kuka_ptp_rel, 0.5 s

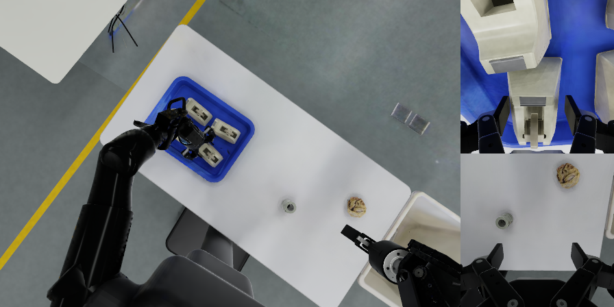R joints 134 -18 -81 95 -5 38 -2, 328 -254 329, 2 0 -100, -3 -100 0, 87. L joints -63 18 47 -46 126 22 -32, 293 255 37, -6 -34 -94, 98 -18 0, 65. Camera 306 148 1003, 3 2 -100, 56 -83 0

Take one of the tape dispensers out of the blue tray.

L: PTP_REL {A1 -0.45, A2 -0.10, A3 0.98, A4 -0.67, A5 -0.56, A6 -0.17, A7 0.86}
L: GRIP(58.4)
